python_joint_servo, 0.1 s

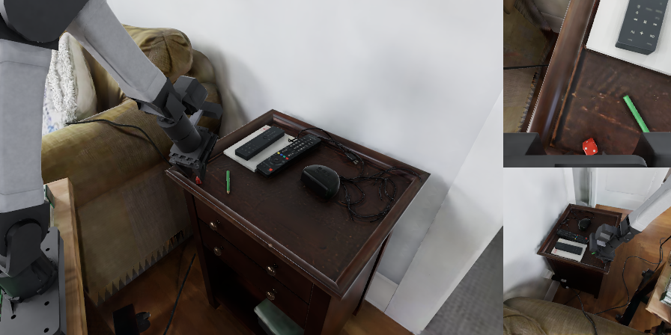R joints 34 119 57 -3 -1 -3, 312 216 28, 34 26 -90, 61 -79 0, 34. Camera 187 -368 526, 33 70 -64, 89 -45 -2
arm.servo_j([0.601, 2.071, 0.992, -0.053, -0.022, -0.047])
arm.gripper.move(0.034)

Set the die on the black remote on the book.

arm.servo_j([0.600, 2.124, 1.018, -0.016, -0.016, -0.040])
arm.gripper.move(0.035)
